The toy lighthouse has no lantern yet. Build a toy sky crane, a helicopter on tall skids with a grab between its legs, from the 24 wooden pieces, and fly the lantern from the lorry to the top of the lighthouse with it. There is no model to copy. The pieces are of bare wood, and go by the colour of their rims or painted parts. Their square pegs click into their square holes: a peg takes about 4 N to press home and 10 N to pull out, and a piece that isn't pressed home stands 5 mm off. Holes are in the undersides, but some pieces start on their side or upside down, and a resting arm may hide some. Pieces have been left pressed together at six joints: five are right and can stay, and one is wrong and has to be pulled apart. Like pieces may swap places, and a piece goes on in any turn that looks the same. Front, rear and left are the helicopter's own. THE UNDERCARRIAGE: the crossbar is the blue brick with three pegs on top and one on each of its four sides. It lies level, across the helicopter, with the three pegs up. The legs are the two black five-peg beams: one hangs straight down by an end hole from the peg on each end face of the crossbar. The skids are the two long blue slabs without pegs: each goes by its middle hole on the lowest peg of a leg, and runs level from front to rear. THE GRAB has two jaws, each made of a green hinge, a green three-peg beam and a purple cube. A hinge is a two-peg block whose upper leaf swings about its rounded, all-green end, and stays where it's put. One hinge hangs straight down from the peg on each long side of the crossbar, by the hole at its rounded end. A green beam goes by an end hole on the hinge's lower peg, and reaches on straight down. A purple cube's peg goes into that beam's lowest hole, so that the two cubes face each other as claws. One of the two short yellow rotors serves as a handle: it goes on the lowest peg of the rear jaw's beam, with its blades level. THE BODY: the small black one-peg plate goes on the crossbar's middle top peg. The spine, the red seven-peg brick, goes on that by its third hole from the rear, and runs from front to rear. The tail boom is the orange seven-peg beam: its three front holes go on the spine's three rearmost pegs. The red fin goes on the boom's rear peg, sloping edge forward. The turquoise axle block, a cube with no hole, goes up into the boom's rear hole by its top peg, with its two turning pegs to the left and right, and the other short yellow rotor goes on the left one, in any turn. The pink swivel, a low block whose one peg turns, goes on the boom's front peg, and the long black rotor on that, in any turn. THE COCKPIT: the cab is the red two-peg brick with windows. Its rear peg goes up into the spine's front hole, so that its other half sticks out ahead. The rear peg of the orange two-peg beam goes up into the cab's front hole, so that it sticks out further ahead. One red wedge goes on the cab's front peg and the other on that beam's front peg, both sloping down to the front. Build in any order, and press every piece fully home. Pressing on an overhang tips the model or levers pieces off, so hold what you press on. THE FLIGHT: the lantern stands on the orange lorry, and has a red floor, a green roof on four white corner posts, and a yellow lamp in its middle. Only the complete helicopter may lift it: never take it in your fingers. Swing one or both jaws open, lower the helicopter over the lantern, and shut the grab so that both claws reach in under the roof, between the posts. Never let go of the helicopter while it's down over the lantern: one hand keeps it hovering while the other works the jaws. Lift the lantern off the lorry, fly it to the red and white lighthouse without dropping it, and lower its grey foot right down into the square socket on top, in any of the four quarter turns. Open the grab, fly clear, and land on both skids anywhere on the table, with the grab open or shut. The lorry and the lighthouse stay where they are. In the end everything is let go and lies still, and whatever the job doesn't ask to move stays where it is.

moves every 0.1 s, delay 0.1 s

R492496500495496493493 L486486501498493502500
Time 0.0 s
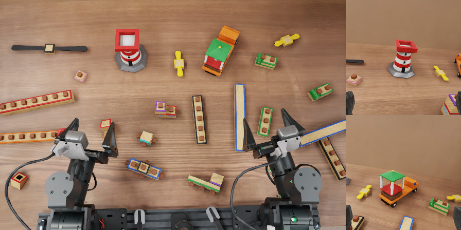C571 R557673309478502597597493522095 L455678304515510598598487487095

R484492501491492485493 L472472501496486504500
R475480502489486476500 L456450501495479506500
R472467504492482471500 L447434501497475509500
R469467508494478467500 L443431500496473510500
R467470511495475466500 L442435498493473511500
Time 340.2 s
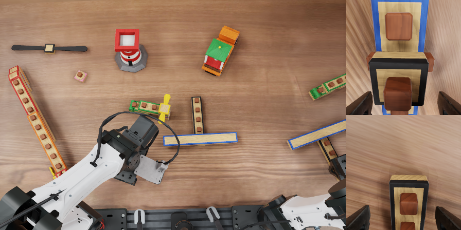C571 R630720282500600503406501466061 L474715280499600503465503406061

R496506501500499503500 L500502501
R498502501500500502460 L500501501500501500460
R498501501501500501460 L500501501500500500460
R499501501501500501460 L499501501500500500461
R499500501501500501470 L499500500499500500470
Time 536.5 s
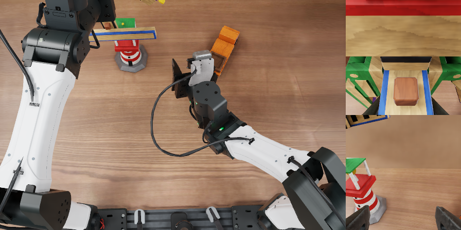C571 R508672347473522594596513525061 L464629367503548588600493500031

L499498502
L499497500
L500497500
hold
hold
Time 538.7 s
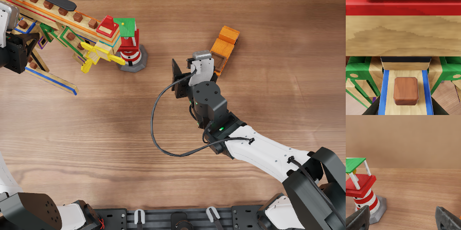C571 R508672347473522594596513525061 L425642344531553579590509458031

L518551485500509490490
L519549484500508490490
L519548483500508489490
L519549483500508489490
L521550483499508489490
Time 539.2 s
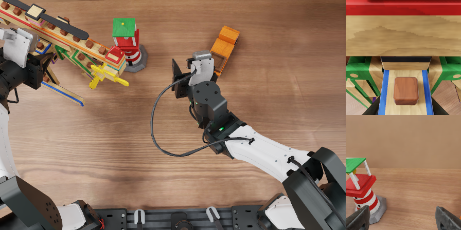C571 R508672347473522594596513525061 L425664344532553579589511456031

L522552483498508488490
L522551483497508488490
L521552483495508487490
L521545483494508487490
L521538483494508487490
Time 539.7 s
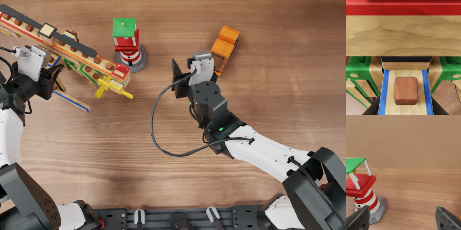C571 R508672347473522594596513525061 L425678344532551580589514456031

L521529484496508488490
L521525484497508488490
L521526483496508488490
L522527482496508487490
L522526482496508487490
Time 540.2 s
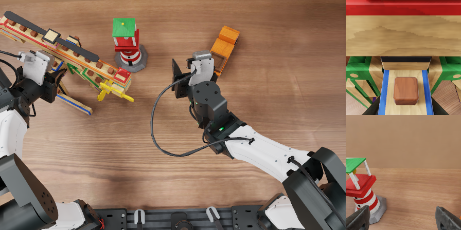C571 R508672347473522594596513525061 L425684344532551580589514456031

L522524482495508487490
L522522482495508487490
L522521482496508487490
L522519482496508487490
L522519482496508487490
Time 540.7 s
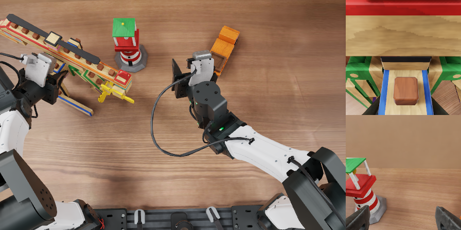C571 R508672347473522594596513525061 L425686344532551580589513456031

L522518482496508487490
L522518482495508487490
L522518481495508487490
L520516483496507488490
L517513486496506490490
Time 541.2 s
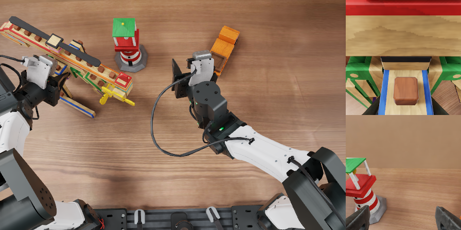C571 R508672347473522594596513525061 L426687343535550579588510454031

L514510490497505493490
L510507494498504495490
L506504496499502498490
L504504497
L503504498
